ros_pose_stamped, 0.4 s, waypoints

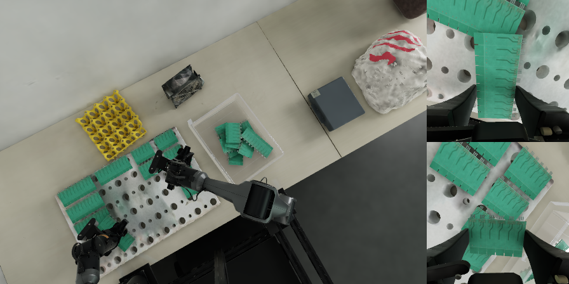R 313 -47 98, 18 -2 -98, 60 -79 13, 82. L 195 274 79, -2 -2 -100, 38 -92 1, 59. Camera 194 -121 1111, 13 -8 -99, -48 -88 0
right_pose: {position: {x: 0.3129, y: -0.0467, z: 0.0977}, orientation: {x: 0.943, y: 0.321, z: 0.083, w: 0.039}}
right_gripper: {position: 0.0824}
left_pose: {position: {x: 0.1950, y: 0.2745, z: 0.0790}, orientation: {x: 0.981, y: 0.194, z: -0.010, w: 0.009}}
left_gripper: {position: 0.0594}

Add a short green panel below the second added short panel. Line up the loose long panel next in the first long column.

right_pose: {position: {x: 0.2913, y: 0.0431, z: 0.0754}, orientation: {x: 0.997, y: 0.031, z: 0.072, w: -0.010}}
right_gripper: {position: 0.0418}
left_pose: {position: {x: 0.2011, y: 0.3060, z: 0.0795}, orientation: {x: 0.852, y: 0.523, z: 0.012, w: 0.016}}
left_gripper: {position: 0.0484}
